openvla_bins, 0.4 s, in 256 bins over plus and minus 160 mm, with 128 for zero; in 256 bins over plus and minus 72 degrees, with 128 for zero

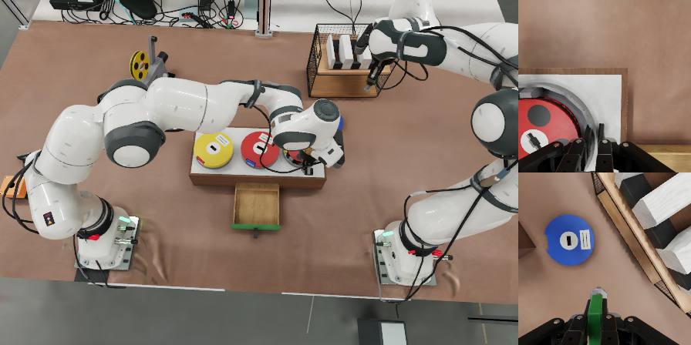R 405 -332 1116, -1 40 91, 53 -78 35, 14. L 162 -20 1097, -1 40 92, -3 91 -40, 12. Camera 1116, 1 -40 -92

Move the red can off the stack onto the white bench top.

128 128 128 128 128 128 0 128 124 118 128 128 128 34
